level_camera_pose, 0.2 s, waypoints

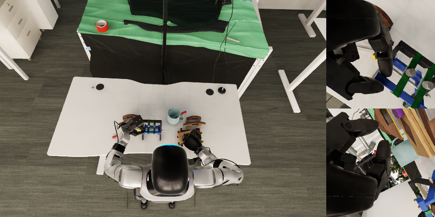R 193 1030 411, 26 51 82, -95 -4 32, 20, tips 4 69 130, 2 98 125, -44 44 62. L -97 1031 432, 65 72 -24, 0 -32 -95, 12, tips 18 -72 128, 17 -87 130, -33 -36 59. Camera 1129, 2 87 50, 100 -2 0
R548758353526551582405496532020t500500500i500500500m500500500 L476758358565572476500468405012t500500500i500500500m500500500

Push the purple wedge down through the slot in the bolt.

R551759351527550582405500531026i500499500 L476758358565572476500468405000t500499500i500499500
